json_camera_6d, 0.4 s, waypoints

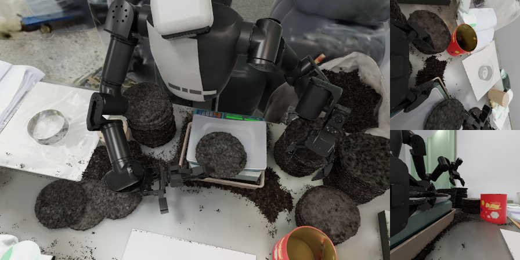R 64 158 1024, 99 -11 12, -4 54 84, 12. L 365 156 953, -34 80 49, -79 -53 32, 92. Camera 1137, 0 -53 -85
{"right": {"position": [0.064, 0.158, 1.024], "rotation": [0.162, 0.836, -0.524, -0.042, 0.537, 0.843], "gripper": 0.012}, "left": {"position": [0.365, 0.156, 0.953], "rotation": [-0.512, 0.282, -0.812, -0.790, -0.525, 0.316], "gripper": 0.092}}

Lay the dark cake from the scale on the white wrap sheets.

{"right": {"position": [0.054, 0.191, 0.939], "rotation": [-0.106, 0.840, -0.531, -0.079, 0.525, 0.847], "gripper": 0.000}, "left": {"position": [0.365, 0.156, 0.953], "rotation": [-0.512, 0.282, -0.812, -0.790, -0.525, 0.316], "gripper": 0.092}}
